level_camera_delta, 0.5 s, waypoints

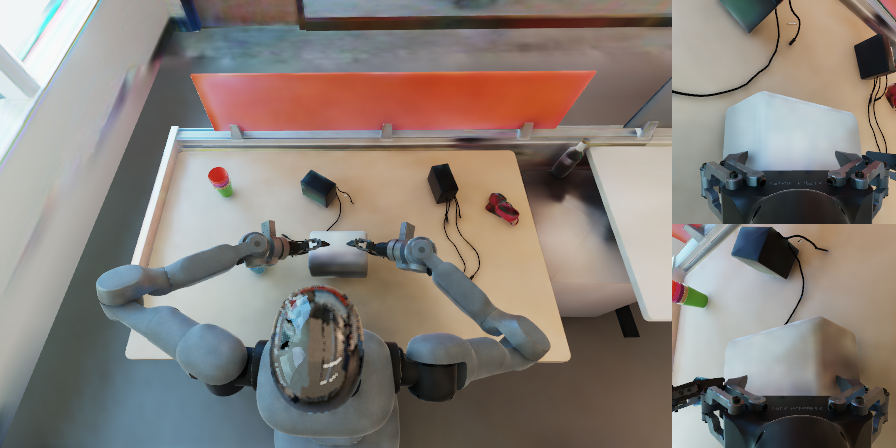R 49 1214 527, -60 71 36, 75 65 -3, 102. L -89 1220 531, 62 72 32, 76 -65 -2, 102. Camera 1366, -2 89 46, 100 2 0

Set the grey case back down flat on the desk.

R485514494500497504500 L518511493501504496500
